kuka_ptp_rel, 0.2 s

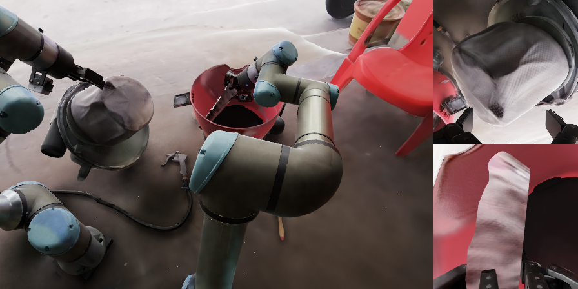R joints 94 -66 84 -118 -56 196, 658 29 233, 9 57 -82, -13 -81 -57, 27. L joints 73 -127 113 -104 -82 -15, 371 363 428, 48 1 -88, -1 100 0, 87. Camera -73 -208 975, 55 21 -81, 36 -93 0

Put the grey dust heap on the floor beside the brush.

R: PTP_REL {A1 -0.07, A2 -0.11, A3 0.22, A4 -0.06, A5 0.00, A6 -0.09}
R: GRIP(0.4)
